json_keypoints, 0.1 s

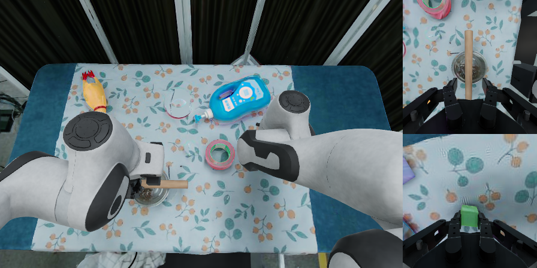R 527 -218 34, 1 0 -100, -98 21 -1, 28. L 372 152 192, 0 0 -100, -100 -2 0, 51. Camera 241 -16 844, 37 1 -93, 4 -100 0
{"right": {"points": [525.6, -217.7, 153.8, 550.1, -222.7, 34.0, 503.3, -212.8, 33.6]}, "left": {"points": [372.1, 152.0, 311.7, 336.7, 151.3, 191.7, 407.5, 152.8, 191.7]}}

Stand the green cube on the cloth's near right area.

{"right": {"points": [474.6, -196.7, 180.6, 484.3, -198.9, 60.6, 464.7, -194.8, 60.6]}, "left": {"points": [372.3, 151.8, 311.9, 336.9, 151.2, 191.9, 407.6, 152.7, 191.9]}}
